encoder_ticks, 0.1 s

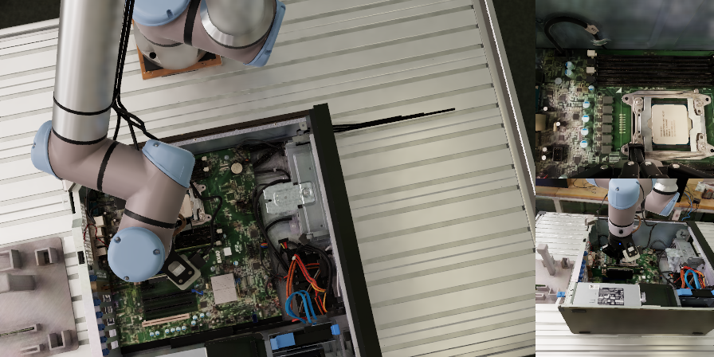R joints 60 -88 130 -123 -96 -29, 368 -86 49, -18 0 -98, 0 100 0, 0. Camera 502 85 1335, -14 3 -99, 19 98 0
2733,1045,3528,648,961,1718,0

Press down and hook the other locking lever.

2730,1051,3534,636,960,1714,0
